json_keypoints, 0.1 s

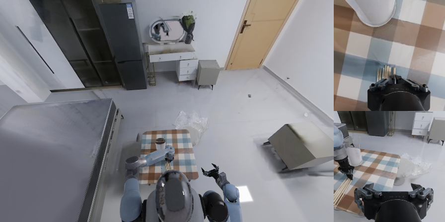R 301 -332 250, 79 21 -58, 26 -97 -1, 103. L 441 -15 12, 0 1 -100, 16 -99 -1, 5. Camera -46 17 1412, 66 -3 -75, -8 -100 -3
{"right": {"points": [207.3, -356.9, 320.4, 285.7, -272.0, 250.8, 317.3, -391.3, 250.2]}, "left": {"points": [441.1, -16.1, 132.5, 442.8, -27.7, 12.4, 439.0, -3.0, 12.6]}}

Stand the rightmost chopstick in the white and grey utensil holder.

{"left": {"points": [441.1, -16.1, 132.5, 442.4, -25.3, 12.4, 439.4, -5.5, 12.6]}}
